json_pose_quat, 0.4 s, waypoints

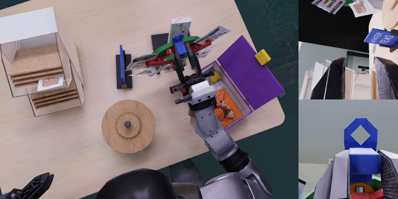R 302 -175 265, 91 1 41, 0 -100 3, 18. L 152 192 167, 42 -91 -1, -17 -7 -98, 19. Camera 93 -26 968, 19 -7 -98, -34 -94 0
{"right": {"position": [0.302, -0.175, 0.265], "rotation": [0.010, 0.544, 0.013, 0.839], "gripper": 0.018}, "left": {"position": [0.152, 0.192, 0.167], "rotation": [0.090, -0.217, 0.675, -0.699], "gripper": 0.019}}

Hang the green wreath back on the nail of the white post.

{"right": {"position": [0.304, -0.178, 0.253], "rotation": [0.014, 0.545, -0.006, 0.838], "gripper": 0.004}, "left": {"rotation": [0.090, -0.217, 0.675, -0.700], "gripper": 0.020}}
